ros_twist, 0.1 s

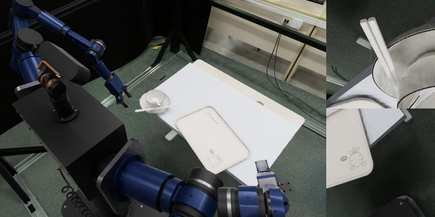R 245 -512 425, 56 7 -82, -53 -74 -42, 75. L 334 261 101, 25 -37 -89, 80 60 -2, 68. Camera -160 -485 1104, 46 44 -77, 70 -72 0

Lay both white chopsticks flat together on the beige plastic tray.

right_twist: {linear: {x: 0.000, y: 0.000, z: 0.000}, angular: {x: 0.00, y: 0.00, z: 0.00}}
right_gripper: {position: 0.075}
left_twist: {linear: {x: 0.026, y: -0.043, z: -0.037}, angular: {x: -0.07, y: -0.15, z: 0.37}}
left_gripper: {position: 0.057}
